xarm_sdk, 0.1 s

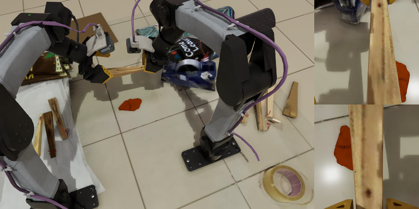R 309 -123 173, 9 53 -84, 99 -17 1, 19. L 336 -5 198, -5 -69 -72, -99 14 -6, 81. Camera -133 -8 697, 48 -16 -86, -34 -94 -1
right.set_servo_cartesian([308.9, -123.3, 172.6, 179.6, -32.3, 80.5])
right.set_gripper_position(173)
left.set_servo_cartesian([336.1, -4.7, 198.0, -175.3, -43.4, -101.0])
left.set_gripper_position(740)

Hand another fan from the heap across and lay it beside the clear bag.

right.set_servo_cartesian([307.6, -117.7, 183.5, 179.5, -34.4, 82.1])
right.set_gripper_position(0)
left.set_servo_cartesian([327.0, -11.0, 180.1, -182.0, -44.3, -96.3])
left.set_gripper_position(746)
